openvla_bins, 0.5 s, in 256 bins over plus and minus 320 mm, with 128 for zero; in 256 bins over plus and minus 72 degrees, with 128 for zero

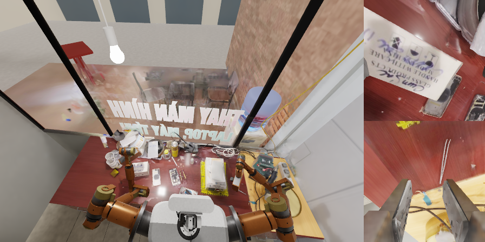R 439 513 1089, 20 75 63, 50 -63 59, 22. L -404 334 1182, 2 46 89, 80 -54 26, 84. Camera 1312, 1 -67 -74

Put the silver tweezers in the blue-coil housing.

157 157 163 129 130 128 68 128 128 128 128 128 128 252
